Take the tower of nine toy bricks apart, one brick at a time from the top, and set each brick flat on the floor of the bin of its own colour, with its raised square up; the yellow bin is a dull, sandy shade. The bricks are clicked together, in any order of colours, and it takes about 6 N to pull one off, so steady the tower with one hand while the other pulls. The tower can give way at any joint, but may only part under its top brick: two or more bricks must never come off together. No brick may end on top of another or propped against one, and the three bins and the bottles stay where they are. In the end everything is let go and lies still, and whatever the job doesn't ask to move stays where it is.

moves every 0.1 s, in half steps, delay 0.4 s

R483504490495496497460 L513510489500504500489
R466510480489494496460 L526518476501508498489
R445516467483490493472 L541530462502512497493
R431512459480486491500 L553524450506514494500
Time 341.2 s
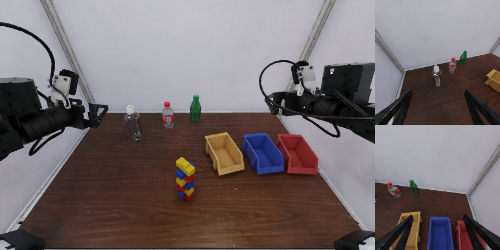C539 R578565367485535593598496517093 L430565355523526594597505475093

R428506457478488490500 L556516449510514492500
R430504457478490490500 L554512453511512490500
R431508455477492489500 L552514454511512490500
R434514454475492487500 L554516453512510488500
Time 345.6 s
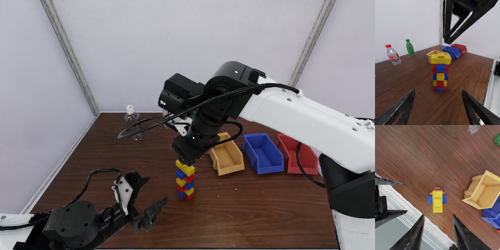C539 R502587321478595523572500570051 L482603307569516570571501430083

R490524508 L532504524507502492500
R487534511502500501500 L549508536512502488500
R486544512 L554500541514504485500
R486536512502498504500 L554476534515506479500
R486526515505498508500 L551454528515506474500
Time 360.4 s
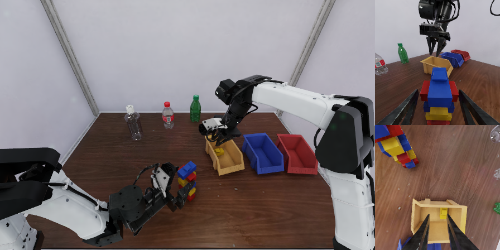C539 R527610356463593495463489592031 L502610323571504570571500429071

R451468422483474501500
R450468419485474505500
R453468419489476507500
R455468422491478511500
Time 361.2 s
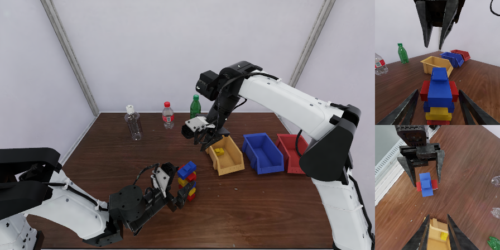C539 R510595336458588478441492580031 L502610323571504570571500429071

R477496468495490504500
R478502471495490501500
R480506474493492500500
R485508482494494499500
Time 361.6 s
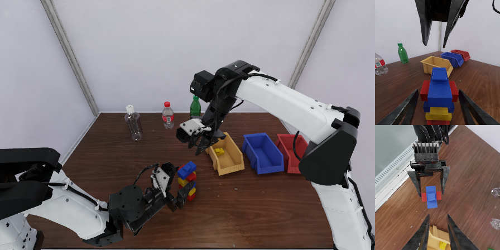C539 R506593330456586474436490577031 L502610323571504570571500429071

R487508483494496499500
R488504481496496500500
R486504480496496500500
R484506479496494500500
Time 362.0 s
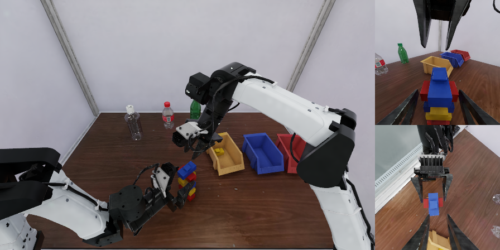C539 R503593327456585471433491574031 L502610323571504570571500429071

R487508483496496500500
R488508488
R492504493
R494504494
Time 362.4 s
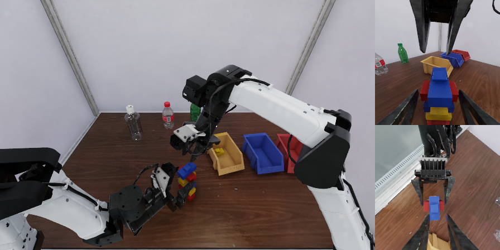C539 R502594325457585469432492573031 L502610323571504570571500429071

R494506494
R494504494
R494504494
R495504497
R497502498
hold
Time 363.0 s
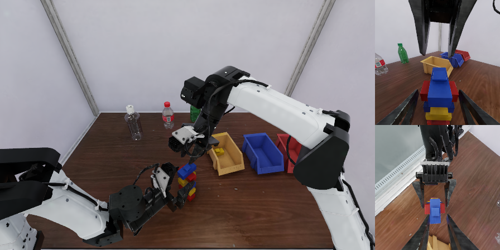C539 R501594323457585468431492572031 L502610323571504570571500429071

R500492500
R500492500
R500492500
R500494500
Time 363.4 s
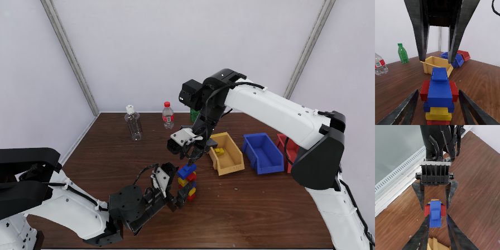C539 R500596323458585467430494572031 L502610323571504570571500429071

R500494500
R502496501
R502496501
hold
hold
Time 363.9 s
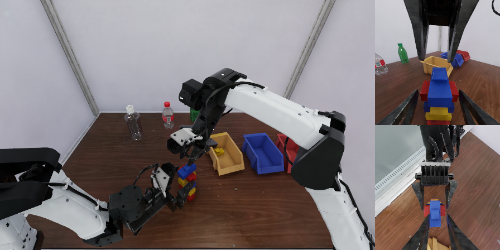C539 R500596323458585467431493572031 L502610323571504570571500429071

R504512498496500495510 L500500500500500500460
R506526494493500491510 L500500500500500500460
R506534494492500490506 L500500500500500500460
R506540494490500489500 L500500500500500500460
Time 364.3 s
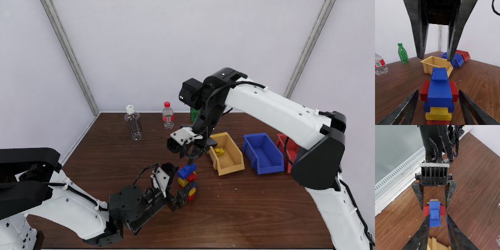C539 R500595323457584467431493572031 L502610323571504570571500429071

R506548494490500489500 L500500500500500500460
R506552494490500489500
R504546498493500491500
R498538499496500495500
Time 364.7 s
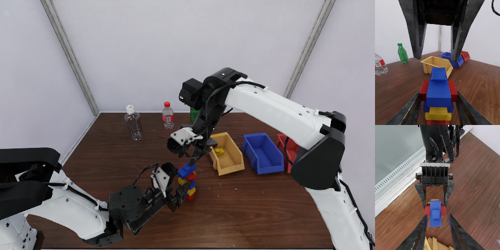C539 R500596323458585467430494572041 L502610323571504570570500429057

R497532501
R498534499
R498532499
R498524499
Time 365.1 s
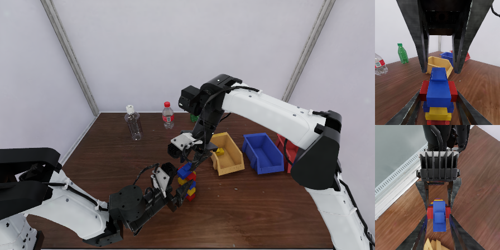C539 R501600322462585464430499572041 L502610323571504570570500429057

R497514498
R498506499
hold
hold
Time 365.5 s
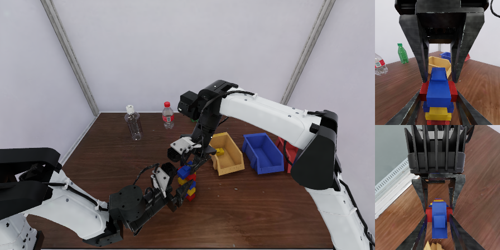C539 R501605322463585462430501572041 L502610323571504570570500429057

hold
R502498497
R502494497
R501492498
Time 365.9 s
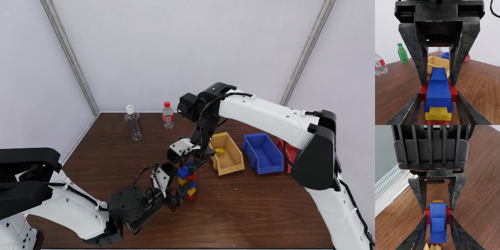C539 R501606322463585463430501572041 L502610323571504570570500429057

R501492498
R501492498
R501492498
R501494498
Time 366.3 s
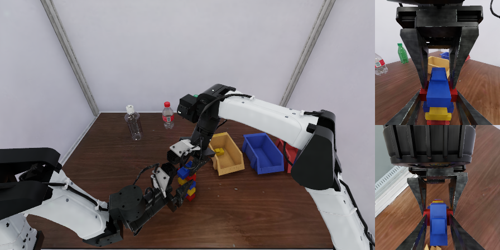C539 R501607322463585462430502572041 L502610323571504570570499429057

hold
hold
hold
hold
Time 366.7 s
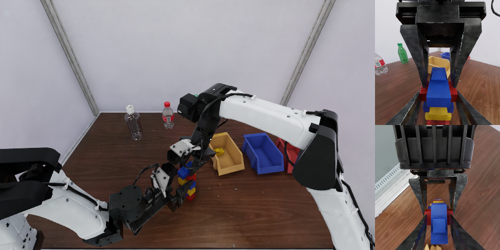C539 R501606322462585463430501572041 L502610323571504570570499429057

R499502502500500500460
R498502503500500500460
R499502502501500498476
R499502502499500497476
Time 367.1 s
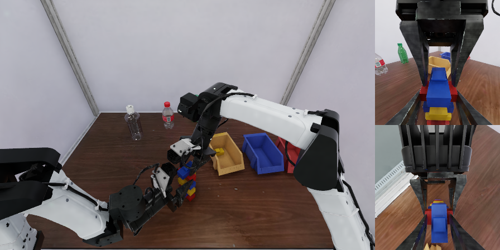C539 R501606322462585463430500572041 L502610323571504570570499429057

R499494502499500497476
R499486502
R498476503
R498470503 L498506499
R497464501501500503490 L497514498499500506490
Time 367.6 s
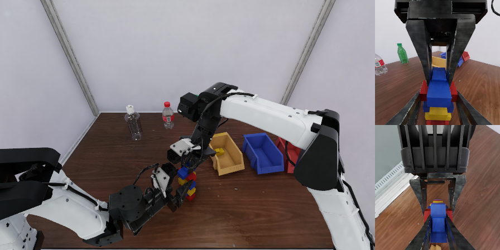C539 R501605322462585463430500572025 L502610322571504570570499429057

R497458501503498506490 L497520498498500511490
R497466501502500508490 L497518498497500510490
R500478500
R501490498
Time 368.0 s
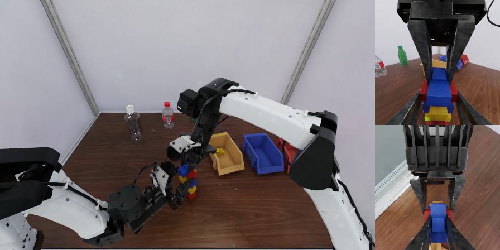C539 R501602322463585463430501572025 L502608323571500570570498429057

R501492498
R501492498
R501492498
R503492499
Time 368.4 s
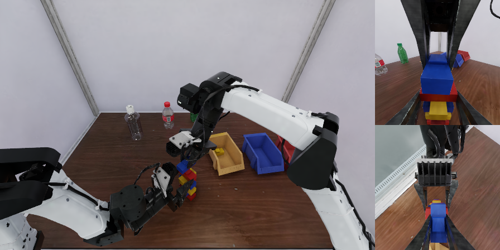C539 R500599322461585465430498572025 L502610323571504570570499429057

R502492501
R502494501
R502494501
R499494502
R499494502
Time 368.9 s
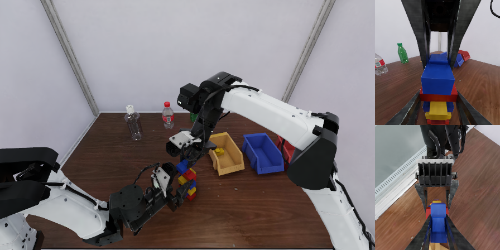C539 R500598322461585464430498572025 L502610323571504570570500429057

R499496502
hold
hold
hold
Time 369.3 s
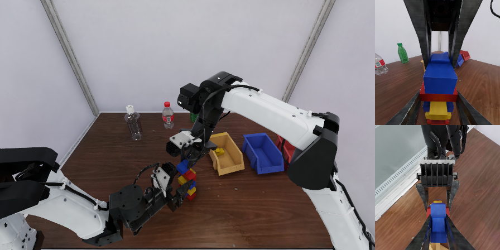C539 R500598322461585464430499572025 L502610323571504570570500429057

R513496513502500501490 L500500500501500498515
R531496523504502500490 L500500500501500498515
R551498535504506498490 L500500500501500498515
R569504545502510497490 L503496502
R575516554503512495490 L504492500
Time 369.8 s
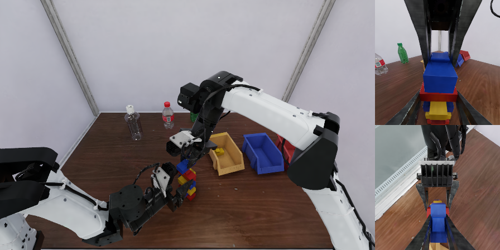C539 R500598322461584464430498572025 L502610323571504570570500429057

R577530555504512493490 L504492500
R574538555505514491490 L503498499
R572540554507514492490 L499502497
R575540558510516492490 L496508495
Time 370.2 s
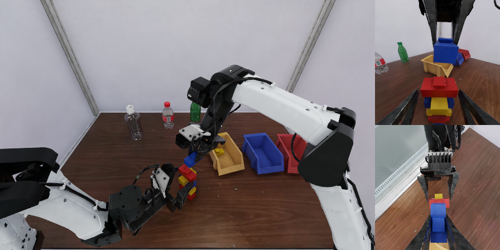C539 R507594326458585466434497575025 L501611322571506570570500429071

R578542560511516490490 L492508493
R582542562511518490490 L491512492
R582544562510518487490 L492512490
R584546561510518487490 L493512489
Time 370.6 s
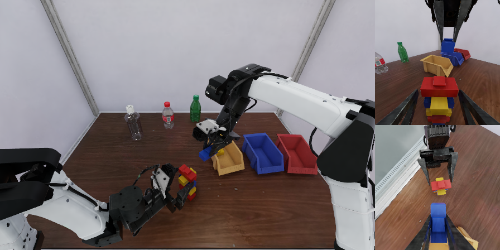C539 R519596332457585470441499581025 L501612322571505570570500429071

R585546560508516486490 L492512486
R585546557508516486490 L495506488
R584546554507516488490 L498500492
R583546552505516487490 L500496493
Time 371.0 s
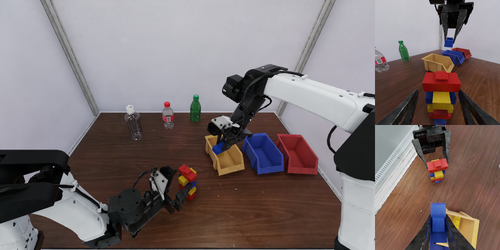C539 R531598340455587477450497587025 L500614322570505571571500430071

R583544552505516487490 L500496493
R585544553506516485490 L500498493
R588546552506516485490 L500498493
R591548551505516484490 L500500496
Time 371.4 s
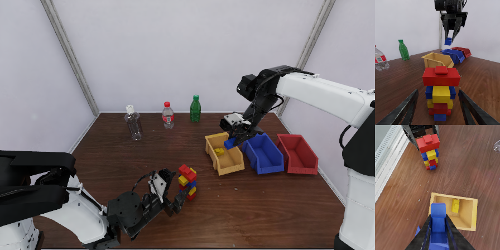C539 R542601348456588484460496591025 L499616321570505571571500430071

R592546552504516486490
R590548548504516486490
R583552544502514485490
R561552531499510486490
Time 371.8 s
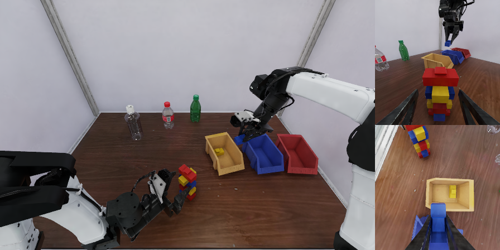C539 R554604356457590491469494595025 L499615321571504571571500429071

R549552524496506486490
R542554520495504488490
R543556518493504489490
R543558521493506489490
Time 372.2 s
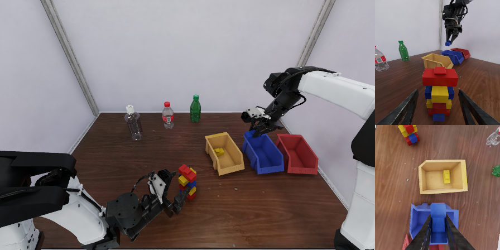C539 R566605364458591500479491597025 L499615321571503571571499429071

R540560519493506489490
R537564520493504489490
R530564516490502489490
R531566514490502489490
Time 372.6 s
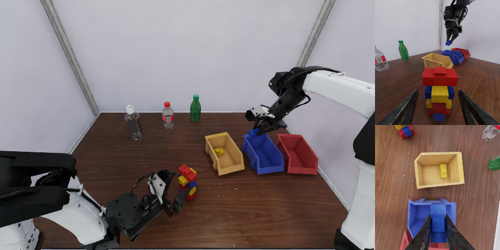C539 R570605366459591503482489598025 L499615321571503571571499429071

R531566511488502488490
R531564514490504489490
R533564515490504489490
R531564514490504489490
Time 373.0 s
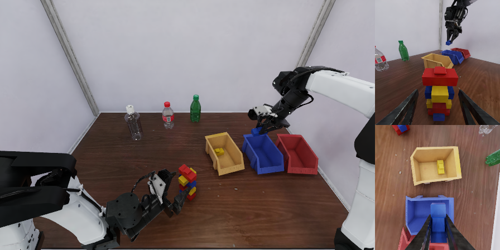C539 R573605368460591505484487598025 L499615321571503571571499429071

R527562509490502489490
R522560506490500489490
R519558504487500490490
R517560503487500490490
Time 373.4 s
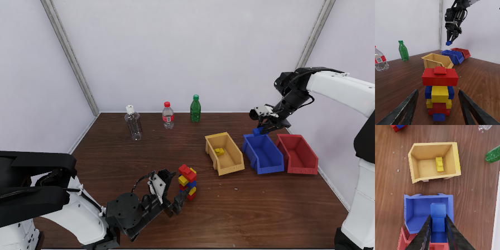C539 R575606369460591506486487598025 L499615321571503571571499429071

R517558503487500490490
R515552502489500491490
R513534498494500494490
R508514498
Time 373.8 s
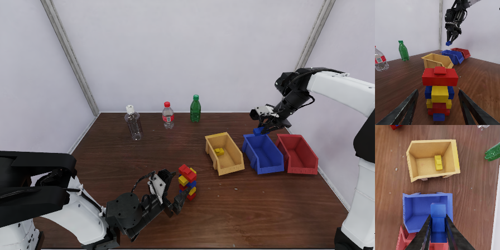C539 R576607370461592507486487598025 L499615321571503571571499429071

hold
R499494502
R497494501
R498494499
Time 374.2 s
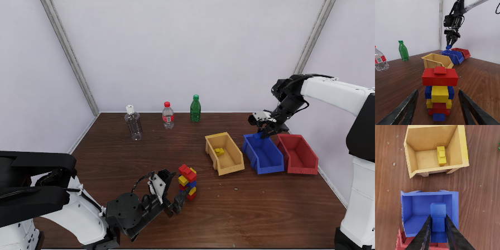C539 R578614370464593502486493599025 L499615321571503571571499429071

R498494499
R498494499
R498494499
R498494499
R498494499
R498494499
R497512501500500500509
R496530502
R496552502
R495566504
R495570509
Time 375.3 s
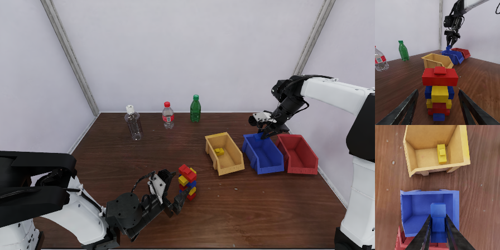C539 R579614370465594502486493599025 L499615321571503571571499429071

R494568510
R495550513
R494544510
R495542509
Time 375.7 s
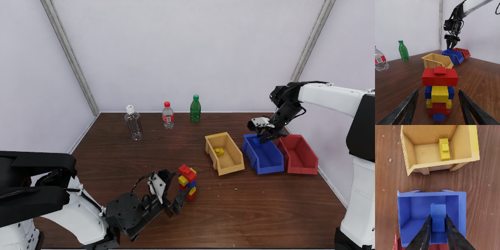C539 R579621369465594501486494599026 L499615321571503571571499429071

R495550504
R496554500
R496552500
R496542500
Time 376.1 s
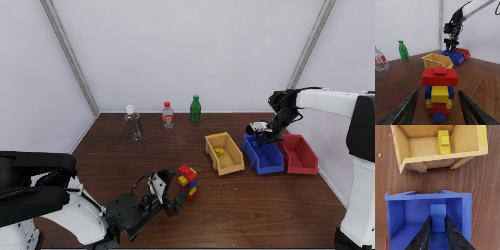C539 R579626371464593504486491599026 L499615321571503571571499429071

R496538500
R497538501
R497542498
R497546498494500499500
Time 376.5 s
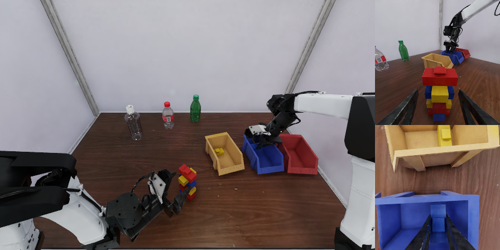C539 R579631371464593504486491599026 L499615321571503571571499429071

R495542497494500499500
R497534498
R498528496
R498524496
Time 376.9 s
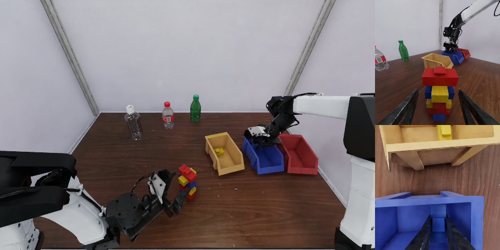C539 R579633372464593505486490598026 L499615321571503571571499429071

R497524494493500500500
R497524494493500500500
R499522495
R499514495
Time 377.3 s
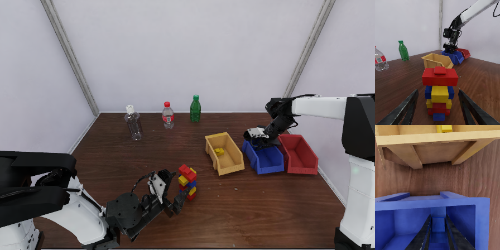C539 R579634372464593505486490598026 L499615321571503571571499429071

R499504497
hold
hold
hold
